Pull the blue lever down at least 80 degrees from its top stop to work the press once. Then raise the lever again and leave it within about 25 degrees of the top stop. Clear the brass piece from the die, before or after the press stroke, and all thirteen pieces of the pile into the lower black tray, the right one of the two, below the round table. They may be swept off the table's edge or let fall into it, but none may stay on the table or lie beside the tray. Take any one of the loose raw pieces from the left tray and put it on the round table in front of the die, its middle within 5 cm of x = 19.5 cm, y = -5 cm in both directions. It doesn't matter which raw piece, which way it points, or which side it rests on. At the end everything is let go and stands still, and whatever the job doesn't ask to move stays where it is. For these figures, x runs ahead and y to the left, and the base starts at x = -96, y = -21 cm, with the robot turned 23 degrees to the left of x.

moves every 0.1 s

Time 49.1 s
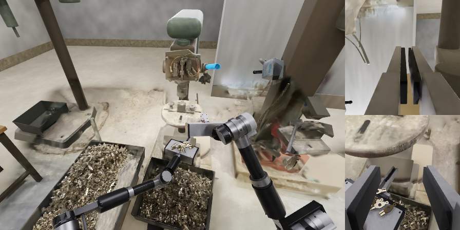C537 R535620389497560580600500504033e588638292 L527666415543512589410500543002e427632296 E500537

R541498488 L515548459499508501500
R542497488500502500500 L513548459499508501500e501514483
R542498487 L514547459500507501500e505512482
R541498487 L513548459499506500500
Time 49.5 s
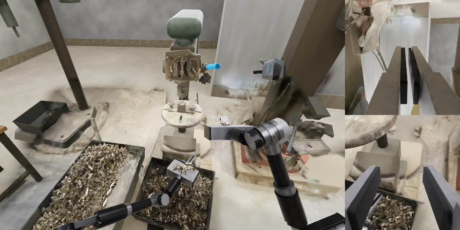C537 R552619383498560580600500502033e598641288 L532688397552514584415500553002e427637291 E500537

R524499493 L514542463495506495500
R507500499 L512536469492505490500
L510520480487501482500
L508508490481496475500e509505488
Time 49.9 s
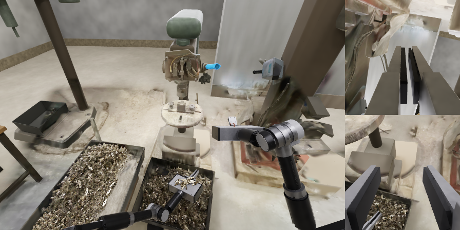C537 R557618382499560580600501501033e602642286 L537700386558515580419521555002e431636290 E500537

L506502495480495473500e507506487
L504501497479494472500
L504498497479495473500
L504496498480496473500
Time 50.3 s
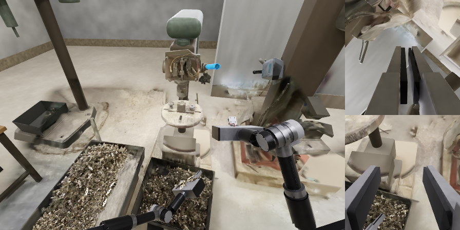C537 R557618382499560580600501501033e602642286 L540699385559514580440573531002e433638286 E500537

L502495499480495472500
L501494500480495473500e497506492
L501493500480495473500
L500492501480495472500
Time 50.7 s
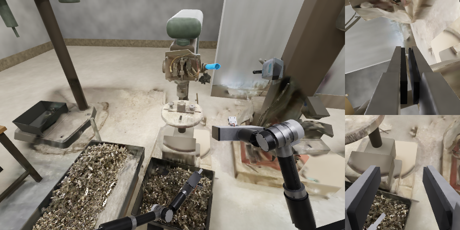C537 R557618382499560580600501501033e602642286 L541695385558514580477597500002e432640284 E500537

L500496500489497485500
hold
hold
hold
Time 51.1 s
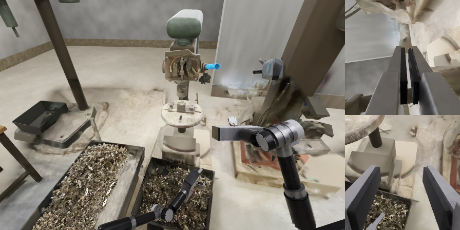C537 R557618382499560580600501501033e602642286 L541695385558514580485599494002e431640283 E500537

hold
hold
L475497507491496489520
L449493514482492477520
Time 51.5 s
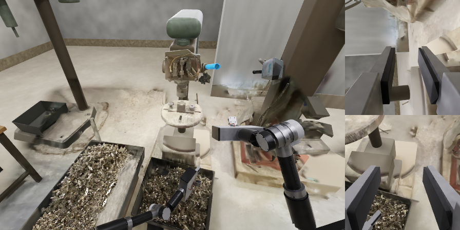C537 R557618382499560580600501501033e602642286 L535693387557515581498599484020e426643281 E500537

L439492517480491475500
L439494516480491476500
L440492514480490475500
L441491513480490475500
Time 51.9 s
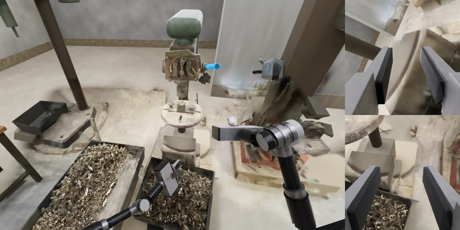C537 R557618382499560580600501501033e602642286 L512690393552519583533585460022e408649275 E500537

L440486507480488479500
L445481504483488485500
L458486499485490486500e464501494
L450484495481489485500e436490516
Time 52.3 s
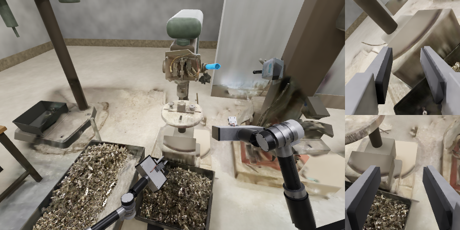C537 R557618382499560580600501501033e602642286 L488684395543530585563558448022e396653264 E500537

L443479492479487484500
L440478490479487484500
L439483487479487486500
L439490481481488492500
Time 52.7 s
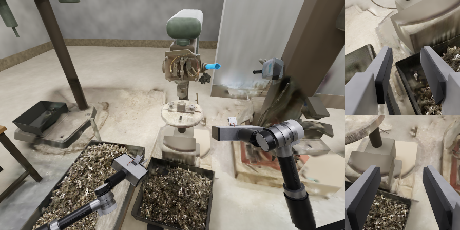C537 R557618382499560580600501501033e602642286 L465677390535546581582527449022e373647268 E500537

L440493477482490497500
L440500474481490499500
L443502472482490498500e466484491
L447512470483491499500e471488486
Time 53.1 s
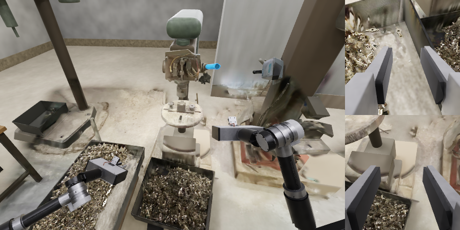C537 R557618382499560580600501501033e602642286 L440676379526567570590510458022e355638267 E500537

L452521468483491499500
L461530468487495501500
L469536468490498502500
L475542467490498502500
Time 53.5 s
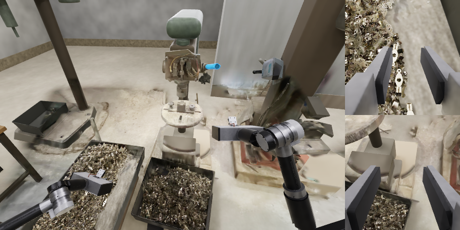C537 R557618382499560580600501501033e602642287 L422691363519581555594502465022e345634259 E500537

L480544469491498502500
L489526482495499501500
L498506495
hold
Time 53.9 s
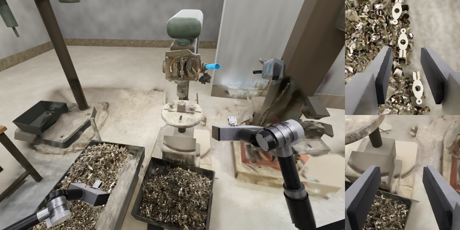C537 R557618382499560580600501501033e602642286 L418700356517585549594501466022e343634255 E500537

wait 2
L500511504500502500500
L500523508
L499518506
L500510502
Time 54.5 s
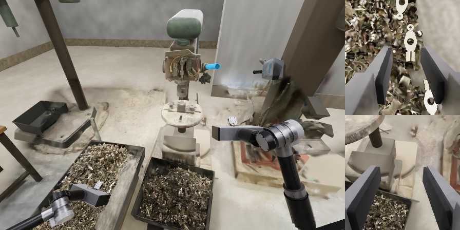C537 R557618382499560580600501501033e602642286 L417707359518585549594501465022e344634256 E500537

L501508501
L500508500
L500504500500501500484
L500501500500501500484
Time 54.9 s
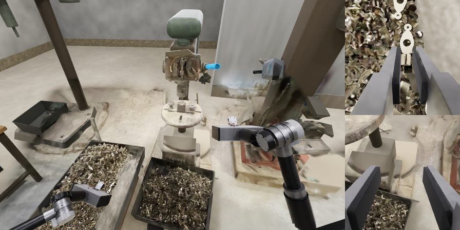C537 R557618382499560580600501501033e602642286 L417709359518585550593501464008e344635256 E500537

hold
hold
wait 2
L500491500500500500507
L500481500
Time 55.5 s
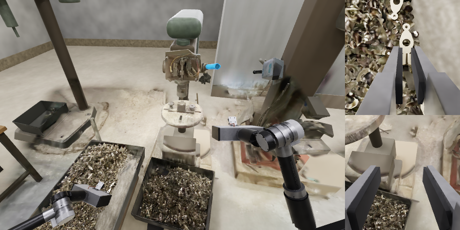C537 R557618382499560580600501501033e602642286 L418708359519585549593500464006e344635256 E500537

L500478501
L500479501
L500488501
L500497501
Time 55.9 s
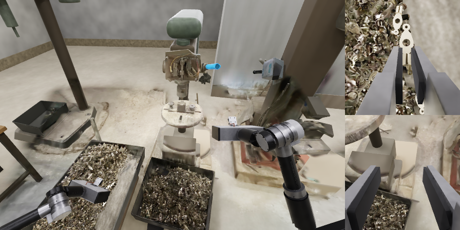C537 R557618382499560580600501501033e602642287 L418700359519585549593500463006e343633258 E500537

hold
hold
L516476509501501499500
L531454517502501499500
L538446522503502499500
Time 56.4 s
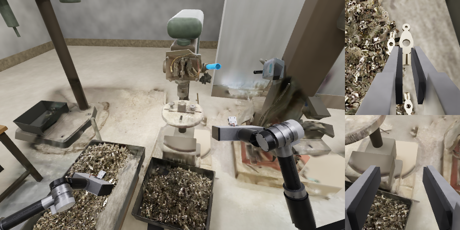C537 R557618382499560580600501501033e602642286 L425688364519584550593501463006e346633265 E500537

L539447522503502499500
L542448525504502498500
L543450525503502498500
L544452525503502498500
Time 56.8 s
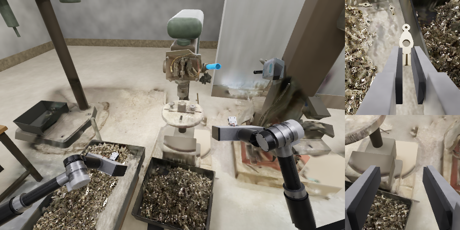C537 R557618382499560580600501501033e602642286 L440669372522582553592501461006e357633280 E500537

L546453527504502498500
L548455528505503498500
L549458527505503498500e546494532
L550460527504503498500e550493530
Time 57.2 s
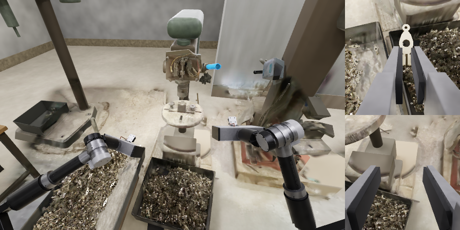C537 R557618382499560580600501501033e602642286 L463649385526578557590501457006e376629297 E500537

L552462528503503497500
L552461529504502497500
L551462528504502498500
L551463528504503498500
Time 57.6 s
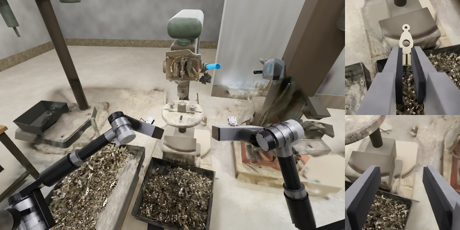C537 R557618382499560580600501501033e602642286 L482635396530575559589500455006e393622309 E500537

L551463529504503498500e549477520
L547479530503502499500e547480514
L546495531
L536511528
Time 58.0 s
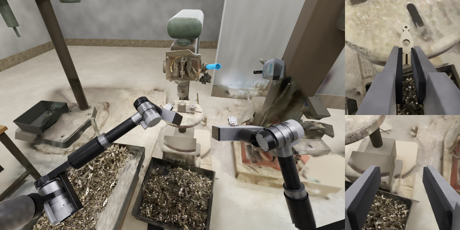C537 R557618382499560580600501501033e602642286 L502627409533572561588500452006e412613316 E500537

L525524526
L515516514
L504508504
L501506502e495497503
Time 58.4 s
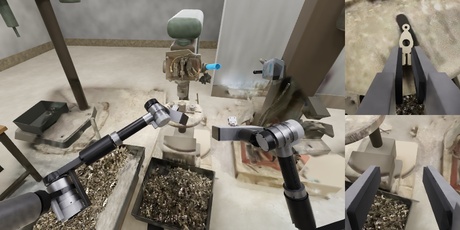C537 R557618382499560580600501501033e602642286 L510633417534571562588500452006e419610317 E500537

L501506501e494497503
L500503501
hold
hold
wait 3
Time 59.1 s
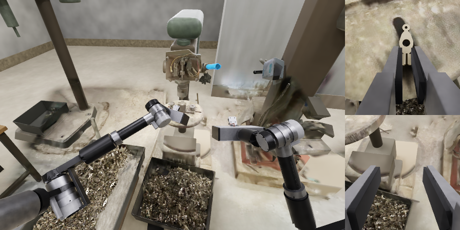C537 R557618382499560580600501501033e602642286 L511633417534570562587500451007e419608318 E500537

L500501499500500500516
L500501499500500500516
hold
hold
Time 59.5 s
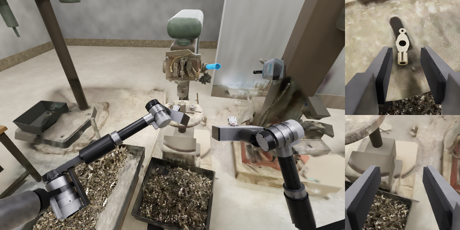C537 R557618382499560580600501501033e602642286 L511633417535570562587500451022e418609318 E500537

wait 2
L494486494
L489470488
L482464480
L475463473
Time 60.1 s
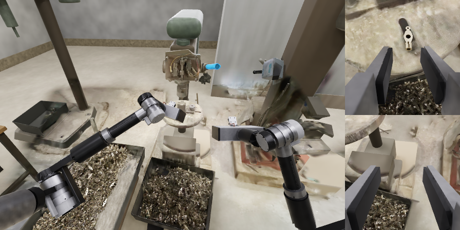C537 R557618382499560580600501501033e602642286 L506624411534571562587501451022e414608318 E500537

L485479484
L497496498
hold
hold
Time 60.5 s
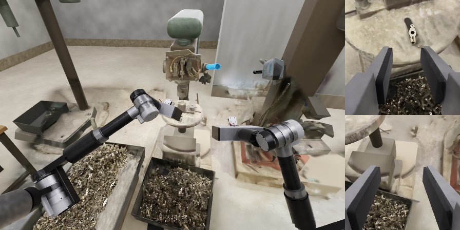C537 R557618382499560580600501501033e602642286 L502619407534571562587501452022e411609319 E500537

hold
hold
hold
hold
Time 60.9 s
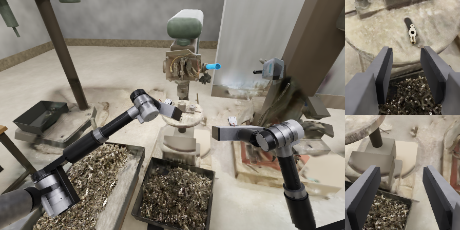C537 R557618382499560580600501501033e602642286 L502619407534571562587501452022e411609319 E500537

hold
hold
hold
hold
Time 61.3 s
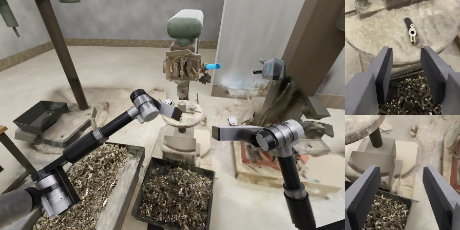C537 R557618382499560580600501501033e602642286 L502619407534571562587501452022e411609319 E500537

hold
hold
hold
hold
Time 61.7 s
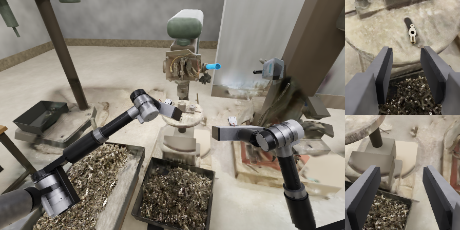C537 R557618382499560580600501501033e602642286 L502619407534571562587501452022e411609319 E500537

done
